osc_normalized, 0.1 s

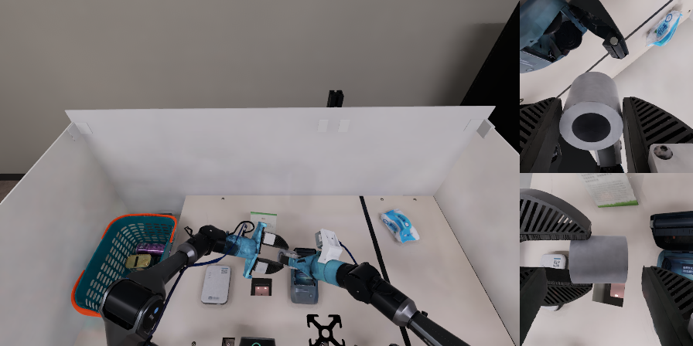R 246 -67 328, 53 52 -66, 13 -83 -55, 71. L 273 -29 305, 8 -86 -51, 76 -28 59, 44. Camera -128 9 1074, 70 3 -71, 2 -100 -3

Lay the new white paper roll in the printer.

[0.014, 0.016, -0.022, 0.000, 0.002, -0.003, -0.48, 0.004, 0.001, -0.006, 0.005, 0.002, 0.008, 1.00]
